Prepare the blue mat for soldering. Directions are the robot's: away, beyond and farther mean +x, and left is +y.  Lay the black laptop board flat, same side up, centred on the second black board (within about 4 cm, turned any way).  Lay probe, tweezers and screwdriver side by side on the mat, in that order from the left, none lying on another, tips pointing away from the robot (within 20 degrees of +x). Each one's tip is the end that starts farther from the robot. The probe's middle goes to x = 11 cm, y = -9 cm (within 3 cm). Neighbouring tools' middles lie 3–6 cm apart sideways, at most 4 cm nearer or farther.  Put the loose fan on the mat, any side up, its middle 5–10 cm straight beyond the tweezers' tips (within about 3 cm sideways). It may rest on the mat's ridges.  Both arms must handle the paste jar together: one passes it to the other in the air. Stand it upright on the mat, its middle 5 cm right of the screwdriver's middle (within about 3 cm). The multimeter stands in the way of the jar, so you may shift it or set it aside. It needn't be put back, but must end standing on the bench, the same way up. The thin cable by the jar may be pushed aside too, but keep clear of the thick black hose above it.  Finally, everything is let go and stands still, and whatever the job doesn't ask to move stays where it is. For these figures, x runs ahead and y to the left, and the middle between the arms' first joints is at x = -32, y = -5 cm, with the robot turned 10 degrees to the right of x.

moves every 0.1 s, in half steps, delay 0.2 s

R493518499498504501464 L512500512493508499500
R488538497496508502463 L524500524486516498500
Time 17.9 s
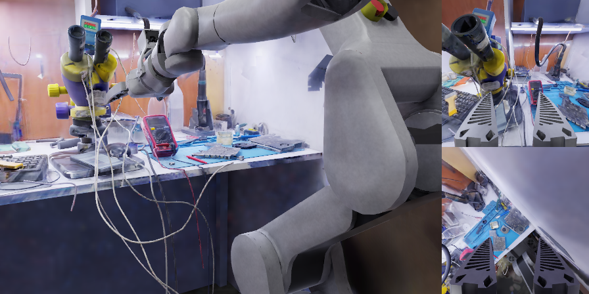C512 R541489584500600502597501475119e568374514 L442526501455536582588500548119e517476357

R477576493493514503482e502516534 L539496540483522496500
R467602489491518504505e499526546 L544494546481526495500
R464620488489524505500 L543492547481526495500
R460632485487526506500 L537488545483522496500
R461638482486526504500 L532492538483520501500e289536547
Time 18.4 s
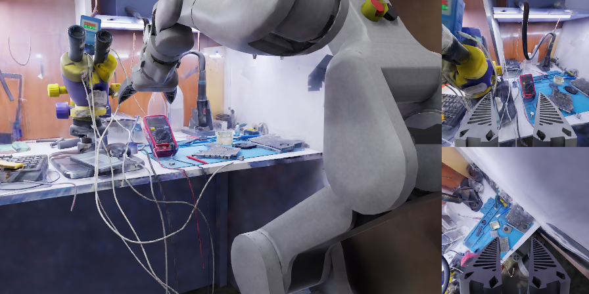C512 R535504583497600498594502465081e566378521 L449528508470549581594502534119e505486360

R461638482486526504500 L536498537478524501500e330580599
R461640482486526504500e478574569 L537498538475526502500e320580632
R461640482486526504500 L532494543476526506500e289526632
R463628486489524505500 L533492545475528507500e256454631
R468620486489522505500 L533494545470530507500e239390637
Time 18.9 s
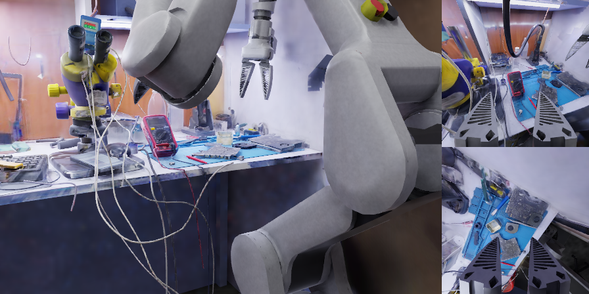C512 R524537579490599489583502444081e559393535 L458529515483560579598498522119e471496371

R477590488490516502500 L533500545466528506500e244334652
R484564489494512501500 L522508545463522505500e273288664
R491532495498506501500e485526506 L501512537466512508500e331278653
R497512497 L485510535474504509500e389304634
L475500537483498512500e435372611
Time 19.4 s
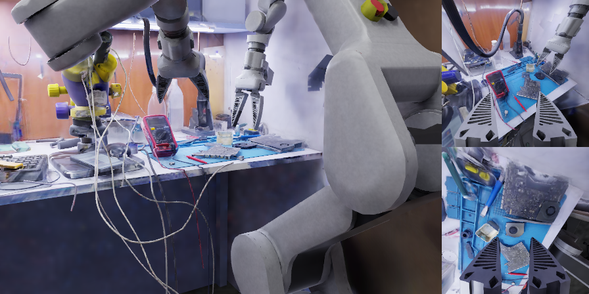C512 R518559577485598484574500432081e556408545 L473530524502573569600496501119e433480395

L482486543493498510500e459414595
L493478549496498506500e467426589
L500478550495496504500e470422592
L504480553495494504500e473412603
L506482554493492505500e479380632
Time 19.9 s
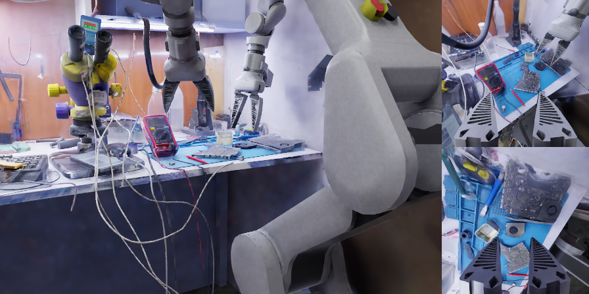C512 R517559576485598484573500432081e555409545 L477538528503584555600497499119e417454422

L510488561492490508500e498342674
L508498562490486511500e523318700
L516526572483488516500e551328735
L520554581476492519500e584346754
L513572584484514524500e591380711
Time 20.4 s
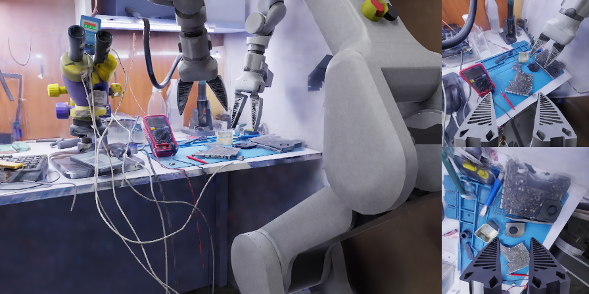C512 R517559576485598484573500432081e555409545 L489540534508587548600490501119e417442445

L518570586498536521500e580430646
L525538561507540510500
L523530523505532502500
L510518507503516501500
L502508499
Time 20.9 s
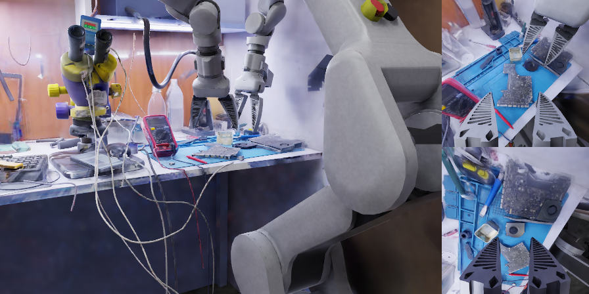C512 R517559576485598484573500432081e555409545 L494554548507590543598500482119e427428475

hold
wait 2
R500516500
R500530500
R502544499
R503552501
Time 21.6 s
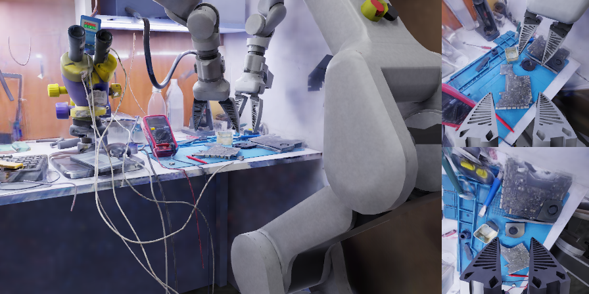C512 R517561576485597484573501432081e555410546 L495555548509590543598501478119e428428476

R505546502
R507536501499502498500
R506528504
R502526505
R502514505
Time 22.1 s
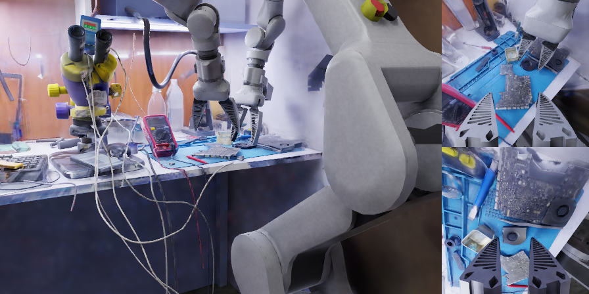C512 R517571575484597483573500432081e554417548 L495555548509590543598501478119e428428476

R502506505e492504497
R502500505502500499460e492502497
R497500499500498500460
R497500499500498500460
R497500499500498500460
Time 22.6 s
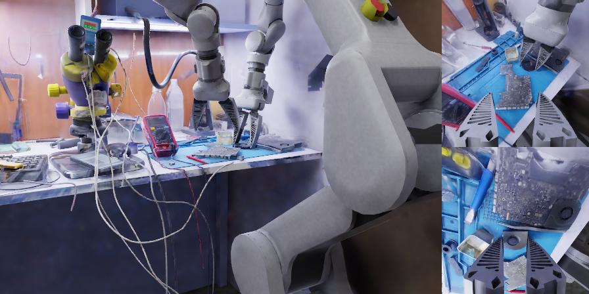C512 R518574576485598484572500431063e553420549 L495555548509590543598501478119e428428476

R499500498500500500460
hold
hold
hold
hold
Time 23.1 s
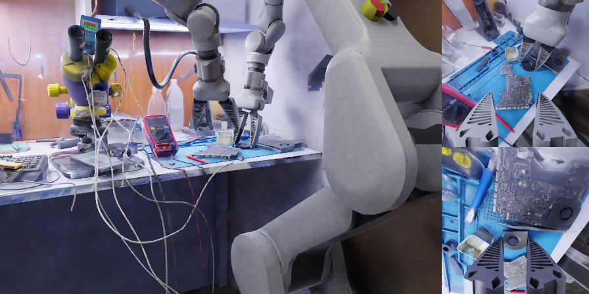C512 R518574576485598484573500431063e553419548 L495555548509590543598501478119e428428476

R500480500
R500462500
R493438505
R486422504
R452442510501510502490
R422468517501520502490
R396488526502526499490
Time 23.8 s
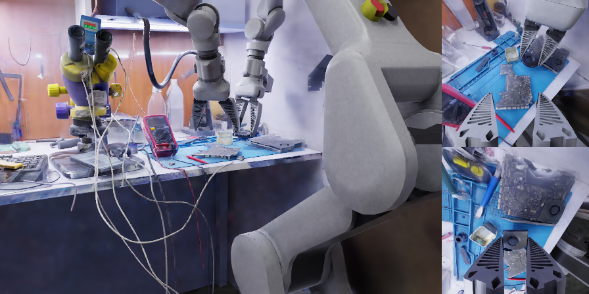C512 R516563576485597484572499430063e553413546 L495555548509590543598501478119e428428476

R380496531502530499490
R374502527502532499490
R376504526502532499490e451564489
R395516520500526500490e455572492
R419530514499520498490
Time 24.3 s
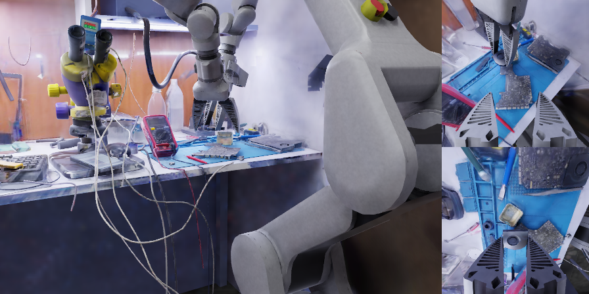C512 R487559582480597489552501414063e547419544 L495555548509590543598501478119e428428476

R459548505499510498490
R487560501
R503550501
R503536503
R504518505
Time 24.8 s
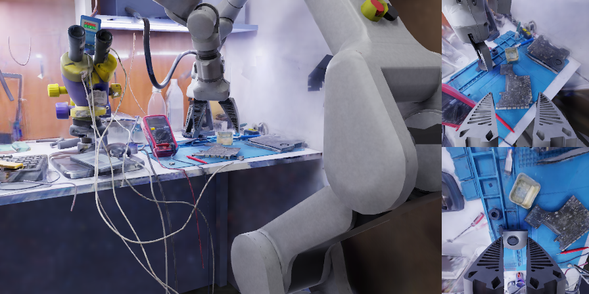C512 R472569583479597490542500409063e541435544 L495555548509590543598501478119e428428476

R505508507
R505502507
R505500507
R505500507
R505500507
R504500505
hold
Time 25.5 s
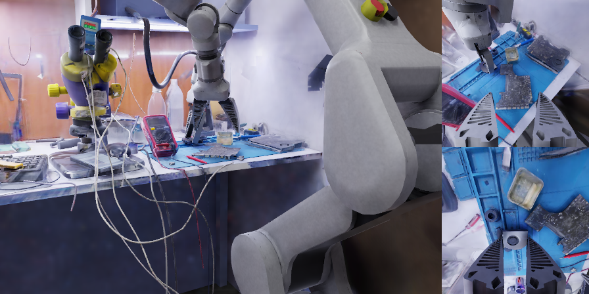C512 R473571583479597490542500409063e541438545 L495555548509590543598501478119e428428476

hold
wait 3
R501500502500502500514
R501500502500502500514
R498500501500500500513
hold
